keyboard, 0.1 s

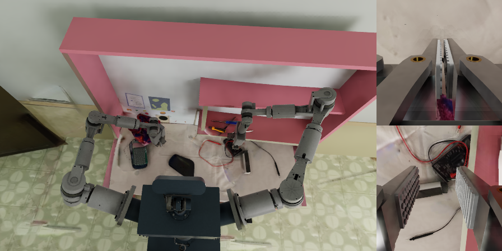R 265 1198 523, 3 99 12, 13 -12 98, 34. L -178 1396 596, 0 100 1, -62 0 -78, 2. Camera 1438, 0 89 47, 100 0 0

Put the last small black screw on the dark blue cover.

R> z2 L> d19 f1 s16 q1 x2
